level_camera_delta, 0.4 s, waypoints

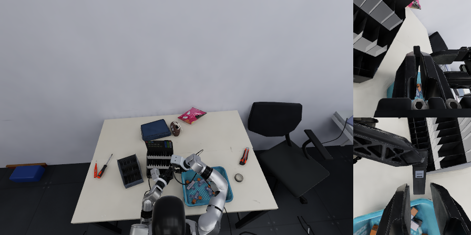R -31 921 411, -57 81 9, 17 2 99, 27. L -72 921 412, 42 23 88, 59 -81 -7, 5. Camera 1077, -3 75 66, 100 3 0

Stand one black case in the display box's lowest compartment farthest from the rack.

R542526483523457470501 L434502489493480526495
